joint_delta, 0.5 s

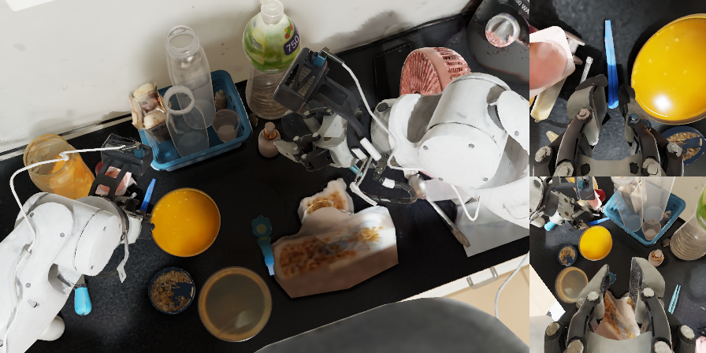R joints -41 -40 60 -119 -12 9 68, 449 -110 207, 47 63 -62, 68 -70 -21, 23. L joints 22 -51 -16 -94 21 13 -66, 474 126 11, 27 -22 -94, -61 -79 1, 11. Camera 178 15 896, 31 -11 -94, -34 -94 0

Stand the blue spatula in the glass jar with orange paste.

R565426454559488504534499 L493523487459493517496494
